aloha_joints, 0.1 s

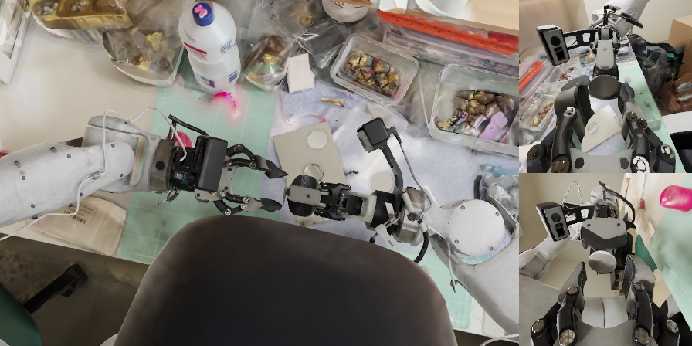R joints -55 -39 28 -97 41 -25 43, 309 -11 205, 1 100 0, 18 0 -98, 50. L joints 45 -41 -13 -94 69 -29 39, 310 11 206, 0 -100 0, -99 0 -17, 33. Camera 150 4 1100, 19 4 -98, 20 -98 0
[0.794, -0.717, -0.226, -1.637, 1.203, -0.511, 0.684, 0.27, -0.961, -0.680, 0.481, -1.698, 0.709, -0.437, 0.759, 0.41]

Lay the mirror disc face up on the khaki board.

[0.794, -0.717, -0.226, -1.637, 1.203, -0.511, 0.684, 0.16, -0.955, -0.691, 0.478, -1.695, 0.706, -0.429, 0.762, 0.16]
